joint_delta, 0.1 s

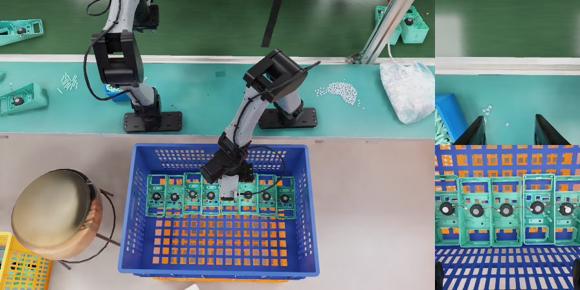R joints 131 107 43 -21 -6 -47, -195 -30 -55, -13 0 -99, 3 100 -1, 98. L joints 0 75 69 -70 0 0, 258 230 180, 24 -1 -97, -1 -100 0, 38. Camera -547 -3 1057, 40 1 -92, -2 -100 -2

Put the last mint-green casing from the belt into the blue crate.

done
